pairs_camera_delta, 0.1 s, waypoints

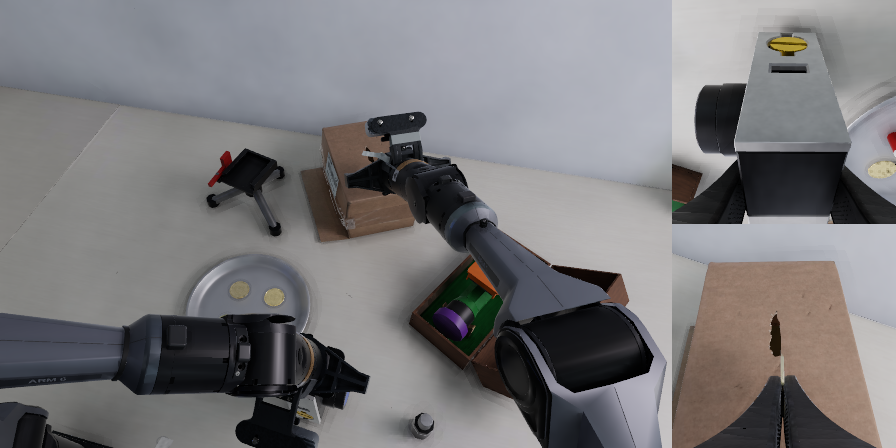R 83 -100 752, -18 -28 94, 98 -17 13, 1. L -34 183 579, 13 33 93, -95 -24 21, 42. Camera 688, 0 -60 -80

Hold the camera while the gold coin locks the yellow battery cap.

R: position x=+1 y=+2 z=+1 rotation rx=-0.3 ry=+0.3 rz=+0.0 grip=-1 | L: position x=-10 y=+2 z=+7 rotation rx=+0.6 ry=-2.4 rz=+0.8 grip=-42
